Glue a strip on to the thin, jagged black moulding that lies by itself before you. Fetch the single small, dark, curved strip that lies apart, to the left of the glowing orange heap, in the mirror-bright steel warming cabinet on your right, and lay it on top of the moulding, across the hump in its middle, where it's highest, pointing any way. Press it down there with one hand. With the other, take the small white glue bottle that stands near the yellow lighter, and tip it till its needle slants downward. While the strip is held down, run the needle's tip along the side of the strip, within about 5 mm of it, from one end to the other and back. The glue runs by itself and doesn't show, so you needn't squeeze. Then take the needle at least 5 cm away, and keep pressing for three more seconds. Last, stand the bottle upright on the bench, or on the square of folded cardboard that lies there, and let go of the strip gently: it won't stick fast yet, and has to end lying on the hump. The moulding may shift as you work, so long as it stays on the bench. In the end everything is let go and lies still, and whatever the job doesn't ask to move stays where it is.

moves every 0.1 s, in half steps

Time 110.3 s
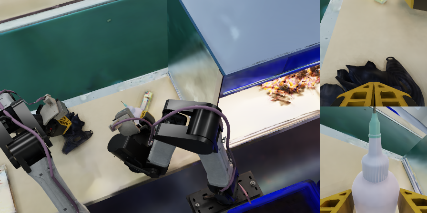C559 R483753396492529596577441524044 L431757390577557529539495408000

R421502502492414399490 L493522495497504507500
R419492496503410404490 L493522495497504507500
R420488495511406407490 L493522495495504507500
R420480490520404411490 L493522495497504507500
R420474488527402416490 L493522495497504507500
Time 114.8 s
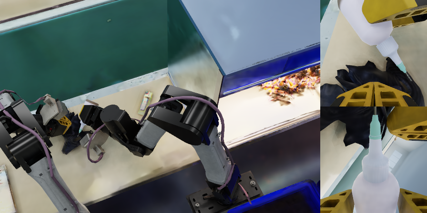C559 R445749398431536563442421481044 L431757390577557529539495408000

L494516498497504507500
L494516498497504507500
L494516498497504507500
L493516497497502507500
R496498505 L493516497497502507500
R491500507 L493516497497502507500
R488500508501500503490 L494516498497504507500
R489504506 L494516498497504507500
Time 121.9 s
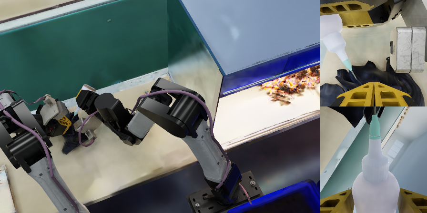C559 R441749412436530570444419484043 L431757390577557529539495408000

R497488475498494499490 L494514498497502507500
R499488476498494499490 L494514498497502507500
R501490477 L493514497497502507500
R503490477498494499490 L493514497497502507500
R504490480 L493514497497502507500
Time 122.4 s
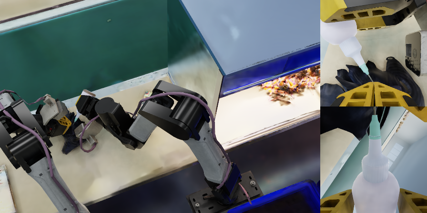C559 R442749407434532568443419483043 L431757390577557529539495408000

R505492478498494499490 L494512498497502507500
R505492478 L494512498497502507500
R505492478498494499490 L494512498497502507500
R505490478 L494512500497502507500
R502488479500494500490 L494512498497502507500
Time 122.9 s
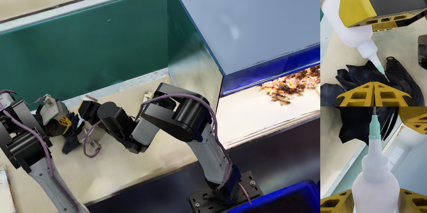C559 R444751403434535566442420483043 L431757390577557529539495408000

R500488478 L494510500497502507500
R499488478500494500490 L494510500497502507500
R499488478500494500490 L494510500497502507500
R501482481 L494510500497502507500
R504478484 L494510500497502507500
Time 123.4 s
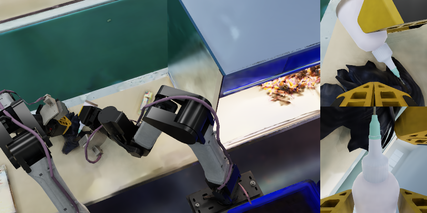C559 R444751398432536564441421482043 L431757390577557529539495408000

R517474481499494502490 L494510500497502507500
R526470479497494501490 L494510500497502507500
R555456488491498505490 L494508500497502507500
R576444504485504509490 L494508500497502507500
R588450522469528526490 L494508500497502507500
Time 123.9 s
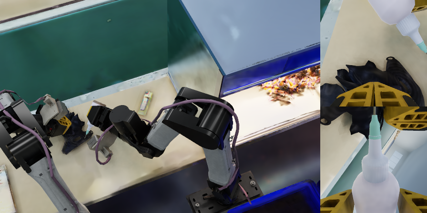C559 R453743396431535563444418484043 L431757390577557529539495408000

R592466539454550542490 L494508500497502507500
R576504532439570559490 L494508500497502507500
R569530527428586569490 L494508500497502507500
R565538521429596581490 L494508500497502507500
R565538516435602588490 L494508500497502507500
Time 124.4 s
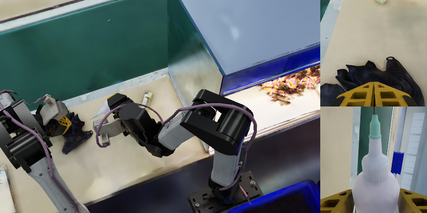C559 R466742400447536577482407532043 L431757390577557529539495408000

R569538512445602594490 L494508500497502507500
R576540510453604597490 L494506500497502507500
R579532507463602604490 L494506500497502507500
R582522502474602608490 L494506500497502507500
R581514497488598612490 L494506500497502507500
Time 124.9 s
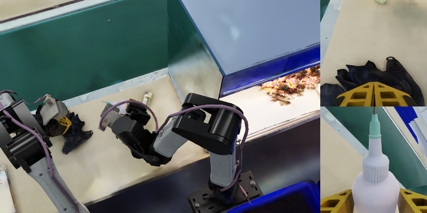C559 R476747399474534590557430543043 L431757390577557529539495408000

R583508494498596614490 L494506500497502507500
R583500489511590618490 L494506500497502507500
R584490485521588620490 L494506500497502507500
R580484479532578615490 L494506500497502507500
R577480476540570612490 L494506500497502507500
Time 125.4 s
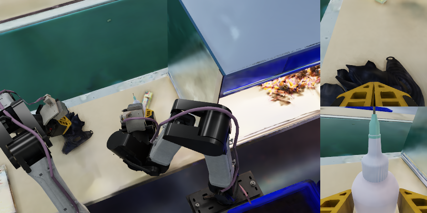C559 R486747395501520598599488502043 L431757390577557529539495408000

R567494476537554583490 L494506500497502507500
R559508479531542556490 L494506500497502507500
R547530485519526517490 L494506500497502507500
R536546491509516489490 L494504500497502507500
R526542496505510478490 L494504500497502507500
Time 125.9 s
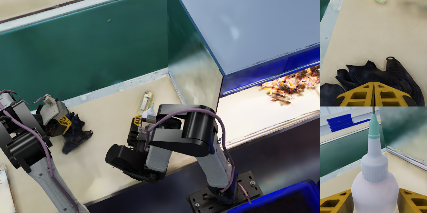C559 R493752392513512598598515485043 L431757390577557529539495408000

R520532498503508477490 L494504500497502507500
R515510500504506484490 L496504500497502507500
R513500499506506490490 L494504500497502507500
R512496498506506490490 L496504500497502507500
R513498499505506487490 L496504500497502507500
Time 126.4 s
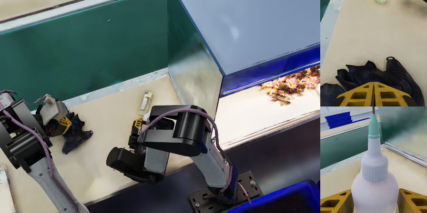C559 R493754392514512598598513485043 L431757390577557529539495408000

R516500498505506487490 L496504500497502507500
R515500500505506487490 L496504500497502507500
R513500499505506487490 L496504500497502507500
R511498500502504490490 L496504500497502507500
R506498500500502494490 L496504500497502507500
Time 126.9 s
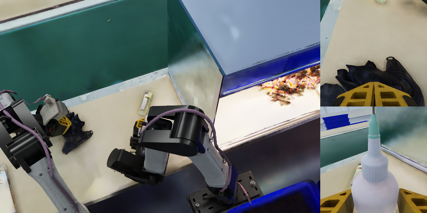C559 R495755392517509598598508483043 L431757390577557529539495408000

L496504500497502507500
L496504500497502507500
R497496501 L496504500497502507500
R497498501 L496502500497502507500
R496498500 L496502500497502507500
R496496500 L496502500497502507500
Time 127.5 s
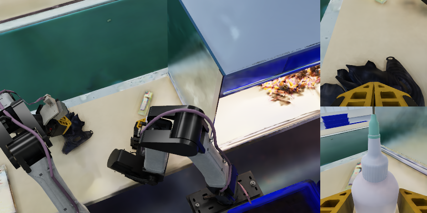C559 R496755392517509598598506482043 L431757390577557529539495408000

R497498501 L496502500497502507500
L496502500497502507500
L496502500497502507500
R500502500500500500490 L496502500497502507500
R501506498 L496502500497502507500
R503514499498500495490 L496502500497502507500
R507522499498500490490 L496502500497502507500
R509528499498500488490 L496502500497502507500
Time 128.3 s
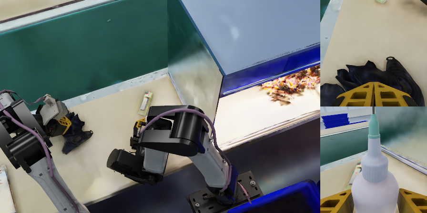C559 R496755392517509598598505482043 L431757390577557529539495408000

R512532498497500486490 L496502500497502507500
R510526498496500488490 L496502500497502507500
R510520498498500490490 L496502500497502507500
R510516498498500490490 L495502502497502507500
R507514499499500493490 L496502500497502507500
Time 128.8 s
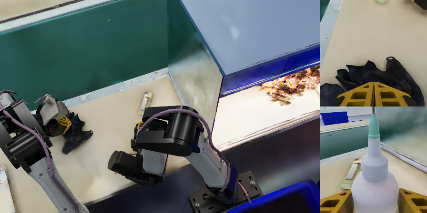C559 R496757391517509598598502482043 L431757390577557529539495408000

R507514499499500493490 L496502500497502507500
R507514499499500493490 L496502500497502507500
R507514499499500493490 L496502500497502507500
R507512499 L496502500497502507500
R505506498499500497540 L496502500497502507500
R503502499500500500540 L496502500497502507500
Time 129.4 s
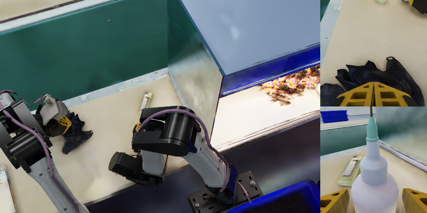C559 R497759391517509598598499482069 L431757390577557529539495408000

R503500499500500500537 L496502500497502507500
R503500499500500500512 L496502500497502507500
R503500499500500500507 L496502500497502507500
L496502500497502507500
L496502500497502507500
L496502500497502507500
L496502500497502507500
L496502500497502507500
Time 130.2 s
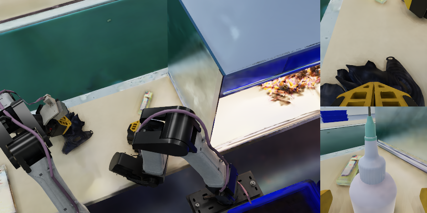C559 R497759391518509598598499482093 L431757390577557529539495408000

L496502500497502507500
L496502500497502507500
L496502500497502507500
L496502500497502507500
L496502500497502507500
L496502500497502507500
R499496497 L495498502499502508500
R498490495502500501500 L494492504498502510500
R494480489505496504500 L491480505504502512500
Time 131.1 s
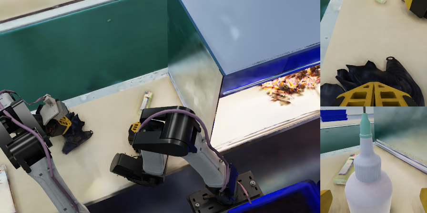C559 R498759391518509598598497482093 L431757390577557529539495408000

R485470483507492509500 L491466507506502516500
R478466475505488513500 L490450509510502517500
R474466469505486513500 L492432510514502519500
R469470465504482512500 L488420504510498513514
R472476462502480510500 L484414496506496507512
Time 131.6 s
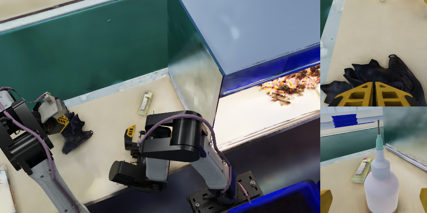C559 R494754385507507599600504492093 L429754391573561530538501408008

R477484462501480507500 L472426484496490498530
R476484464501482507500 L461436475489486491521
R479484474501486507500 L457448478490484492520
R482486482500490506500 L464460483492488492510
R490488492500496504500 L488474488494494493505
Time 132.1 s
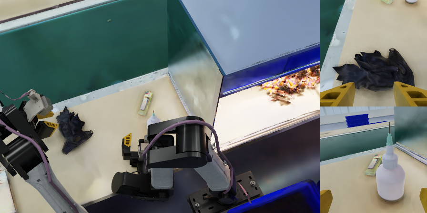C559 R491753379497506600600506503093 L421747388571561534545497411042

R491490496 L499480493495498496500
R494492498 L504480495
R494494500 L505480498
R492492499 L505480498
R492492499 L505478498
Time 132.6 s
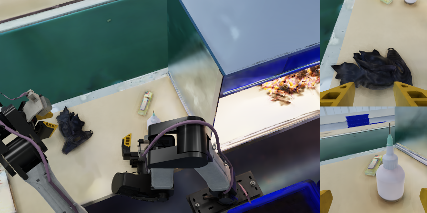C559 R491753379497506600600506503093 L421747388572561534546495411042

R492494499 L503480499
R494496500 L502482501
R494498500 L500486500
R496498500 L499490502
L499490502
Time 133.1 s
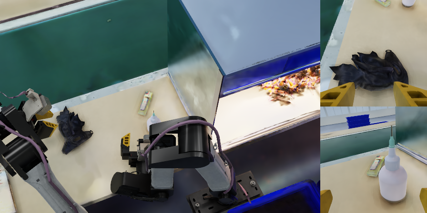C559 R490752379497506600600508503093 L422746387573560533545493411042

L498492504
L499492502
L499492502
L499494502
L499494502
